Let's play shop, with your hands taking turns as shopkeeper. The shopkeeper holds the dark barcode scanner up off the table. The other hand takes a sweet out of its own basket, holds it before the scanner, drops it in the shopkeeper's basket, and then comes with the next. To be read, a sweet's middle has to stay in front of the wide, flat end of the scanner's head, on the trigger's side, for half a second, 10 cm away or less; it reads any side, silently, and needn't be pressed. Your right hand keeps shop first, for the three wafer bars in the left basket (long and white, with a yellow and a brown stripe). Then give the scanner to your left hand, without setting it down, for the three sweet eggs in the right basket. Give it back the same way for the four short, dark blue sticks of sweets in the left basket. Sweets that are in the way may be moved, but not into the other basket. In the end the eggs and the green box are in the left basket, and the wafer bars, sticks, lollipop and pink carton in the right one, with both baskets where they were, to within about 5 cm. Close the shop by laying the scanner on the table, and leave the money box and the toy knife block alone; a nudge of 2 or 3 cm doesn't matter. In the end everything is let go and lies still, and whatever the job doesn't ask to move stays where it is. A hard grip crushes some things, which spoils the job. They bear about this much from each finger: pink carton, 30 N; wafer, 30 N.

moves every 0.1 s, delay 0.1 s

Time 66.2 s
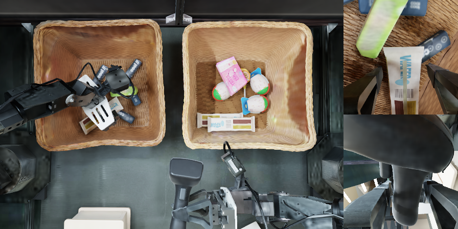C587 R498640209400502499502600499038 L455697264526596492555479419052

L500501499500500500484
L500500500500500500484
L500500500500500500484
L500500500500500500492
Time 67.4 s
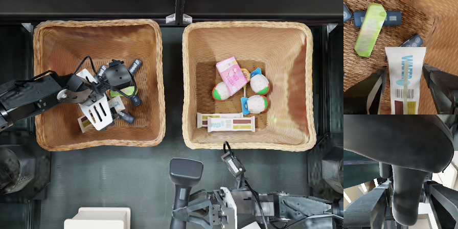C587 R498640209400502499502600499038 L463678264532594490545476414043

L547440494505515486490
L548439494505514485490
L548438493505514485490
L548439493505514485490
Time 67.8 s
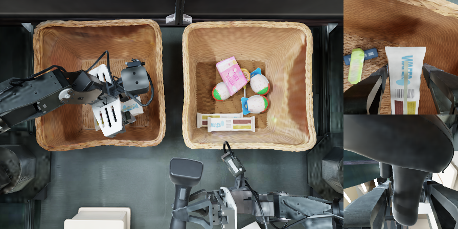C587 R498640209400502499502600499038 L477662262542590489528475407043

L547441493504514486490
L546441492504514486490
L545441490504514486490
L542441484504514486490
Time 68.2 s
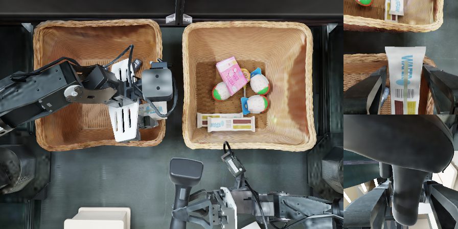C587 R498640209400502499502600499038 L492644259553583485509477403043

L540441479504514486490
L537441472504514486490
L533440468504514486490
L528445468504513486490
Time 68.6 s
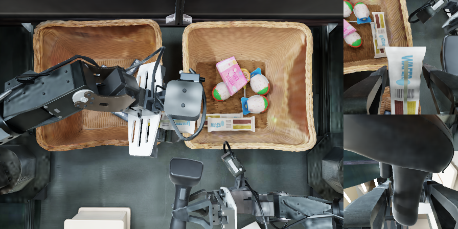C587 R498640209400502499502600499038 L506627252562576478490481402043

L525450471504512487490
L518461479503509490490
L512470486502506493490
L506479493501503495490
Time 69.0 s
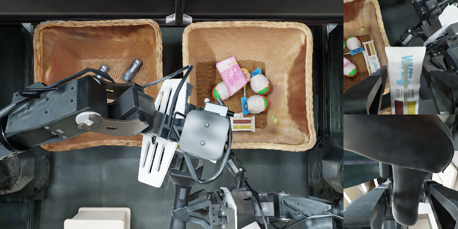C587 R498640209400502499502600499038 L514614243567570473475486404043

L502485497501502496490
L501488498501501497490
L500489499
L500489499
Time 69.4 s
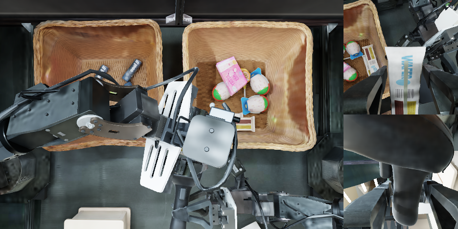C587 R498640209400502499502600499038 L515612242567569472474487404043

L500490499
L500491499
L500493499
L499496499
